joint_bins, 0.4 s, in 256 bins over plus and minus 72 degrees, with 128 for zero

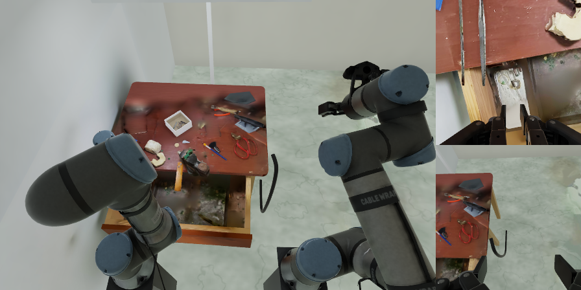R joints -73 -53 -112 -77 82 17, 374 -368 439, 50 0 -87, -2 -100 -2, 88. L joints -54 -90 -144 -36 90 48, 348 391 18, 0 0 -100, -22 -98 0, 22. Camera -171 -31 1068, 56 3 -83, 3 -100 -2

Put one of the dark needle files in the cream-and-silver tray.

128 128 128 128 128 128 255 128 128 128 128 128 127 64
